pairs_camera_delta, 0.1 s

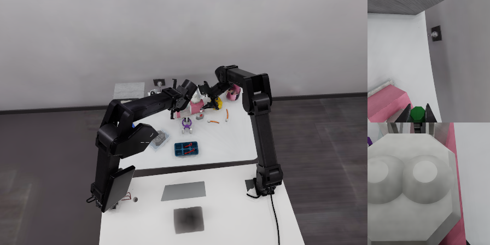R 88 -100 1053, -67 50 54, -29 -85 43, 60. L -63 -114 928, -28 -23 93, 10 -97 -20, 12. Camera 931, -2 -46 -89

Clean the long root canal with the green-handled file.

R: grip=-41 | L: position x=+1 y=+3 z=+6 rotation rx=-0.5 ry=-0.3 rz=+0.2 grip=-12
